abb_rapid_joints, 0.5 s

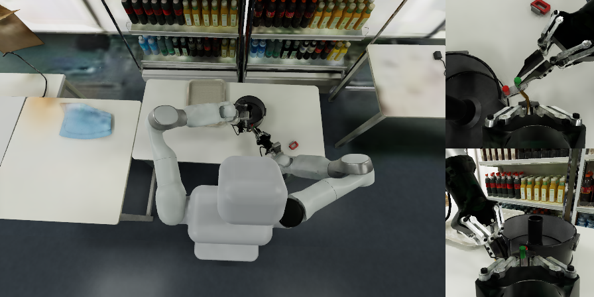R joints -155 -29 70 115 70 31 31, 504 -140 94, 82 48 -30, 50 -86 -1, 11. L joints -38 -75 94 -82 -71 23 28, 498 -107 63, 3 -46 -89, -100 6 -6, 6. Camera -42 17 1303, 32 2 -95, 3 -100 -1
T_ROB_R: MoveAbsJ [-155.3,-28.5,69.9,114.6,69.8,31.0,30.9], vmax, fine, tool0;
T_ROB_R: g_MoveTo 10.6;
T_ROB_L: MoveAbsJ [-37.7,-75.3,94.3,-82.0,-71.3,23.0,28.0], vmax, fine, tool0;
T_ROB_L: g_MoveTo 6.1;

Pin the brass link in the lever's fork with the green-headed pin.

T_ROB_R: MoveAbsJ [-156.3,-29.4,69.9,113.7,69.4,31.8,31.2], vmax, fine, tool0;
T_ROB_R: g_MoveTo 0.0;
T_ROB_L: g_MoveTo 0.0;
